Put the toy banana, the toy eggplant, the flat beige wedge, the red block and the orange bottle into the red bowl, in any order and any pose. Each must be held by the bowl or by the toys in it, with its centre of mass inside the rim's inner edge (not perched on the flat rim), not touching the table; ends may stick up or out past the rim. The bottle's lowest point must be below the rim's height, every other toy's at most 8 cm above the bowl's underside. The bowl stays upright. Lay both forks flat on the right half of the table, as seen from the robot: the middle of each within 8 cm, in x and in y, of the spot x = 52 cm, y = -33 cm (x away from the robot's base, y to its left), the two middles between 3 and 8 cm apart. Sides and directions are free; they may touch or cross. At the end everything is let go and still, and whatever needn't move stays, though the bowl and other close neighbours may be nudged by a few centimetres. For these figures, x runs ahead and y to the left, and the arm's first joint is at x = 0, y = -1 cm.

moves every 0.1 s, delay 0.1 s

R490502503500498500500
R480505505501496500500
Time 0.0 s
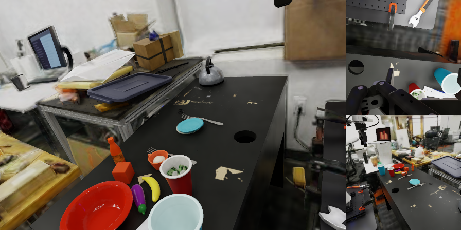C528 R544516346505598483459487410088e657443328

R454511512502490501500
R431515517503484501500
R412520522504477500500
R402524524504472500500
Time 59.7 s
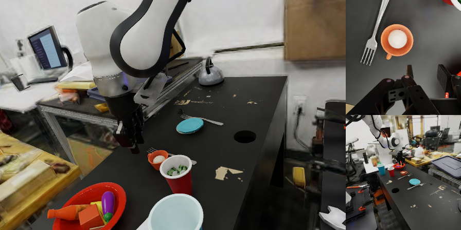C528 R462586377498600503474502403040e566460366

R567525529497527498500
R554531519498521499500
R534529507499512500500
R519526499499506501500
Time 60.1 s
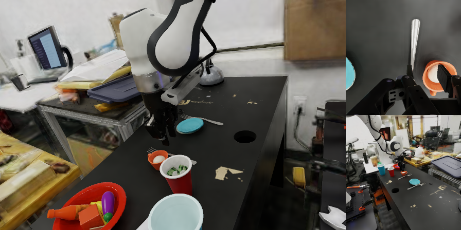C528 R481594389501600500448501414040e571456368

R511513492
R510503491
R507499492
R505497494
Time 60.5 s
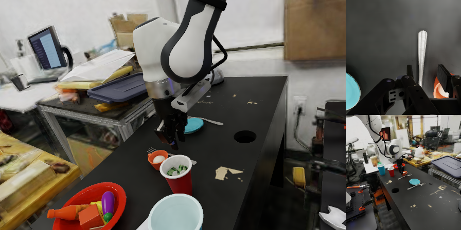C528 R485599388501600499445500416040e571456369

R504495495
R503495495
R503495496
R502496496
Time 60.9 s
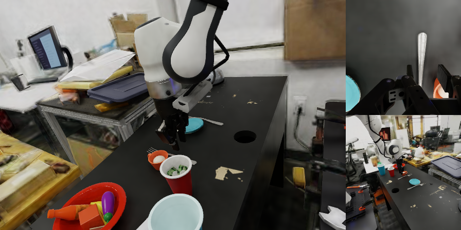C528 R486599388501600499445500417040e572456369

R501497496
R500499497
R500500498
hold
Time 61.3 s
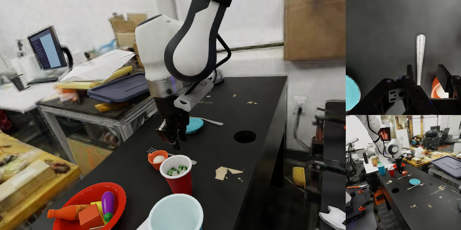C528 R487598387500600499445500416040e573455368

hold
hold
hold
hold
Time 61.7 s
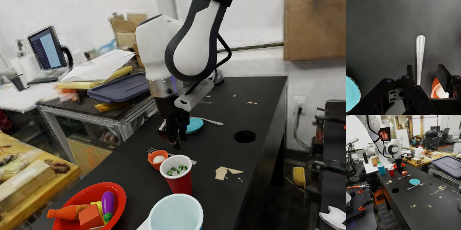C528 R487598387500600499445499416040e572455369

hold
R494510502
R489520503500501500500
R489531503
R490540504
R491539505
R491535506
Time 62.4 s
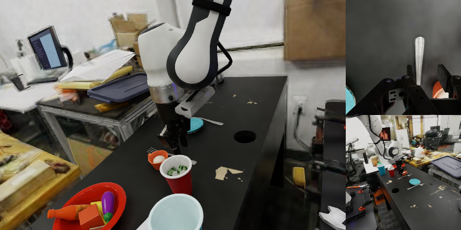C528 R486604386500600498444498417040e570458370

R491526506
R490519506503499499500
R495512504503499499500
R500508502503499499500
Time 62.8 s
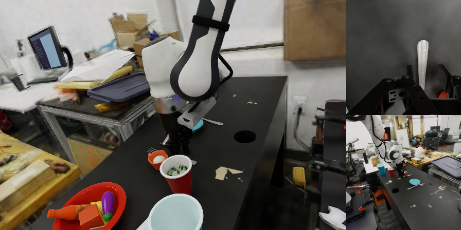C528 R486610386500600497444497417040e567462372

R500506503
R500505503
R500505504
R500505503
R500505503
R500505503
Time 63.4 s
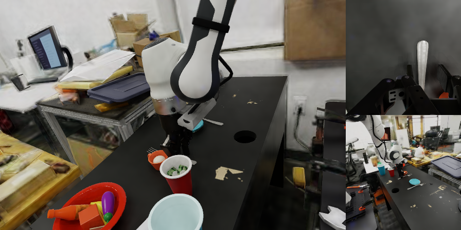C528 R486611386500600497444498417040e566462372

R500504502502499500460
R499503501501499500460
R499502501500500500463
R499501501500500500473
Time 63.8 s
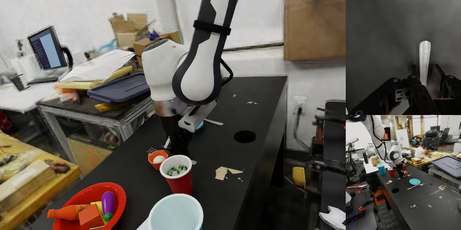C528 R486611387500600499445500417022e565462371

R499500502500500500483
R499500501500500500488
R499500501500500500488
R499500501500500500488
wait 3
R499494501
R500487501
R505471507
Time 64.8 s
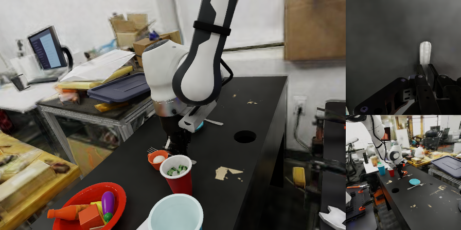C528 R486611387500600499445500417012e566462371

R512456512
R531445528499501499490
R549439540
R567447551498501498490
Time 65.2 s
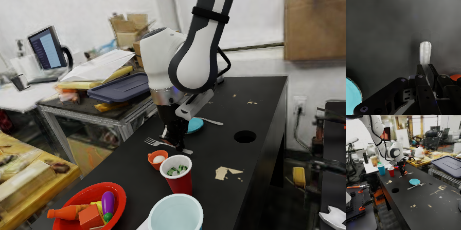C528 R487603393499600501443500418012e570458371

R576457556498501498490
R580470556498501498490
R580480554497501498490
R578487554497501498490
